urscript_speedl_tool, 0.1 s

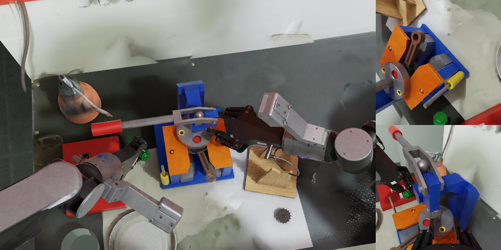R 57 773 304, -87 36 33, 35 -2 94, 30. L -98 820 261, 27 83 48, -51 55 -66, 22. Camera 918, 0 93 36, 100 0 0

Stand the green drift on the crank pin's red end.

speedl(in_tool([-0.012, -0.012, -0.105, -0.78, 0.18, 0.29]), a=5) # right
rq_move(146) # right
speedl(in_tool([0.037, -0.046, -0.043, 0.35, 0.40, -1.21]), a=5) # left
rq_move(217) # left
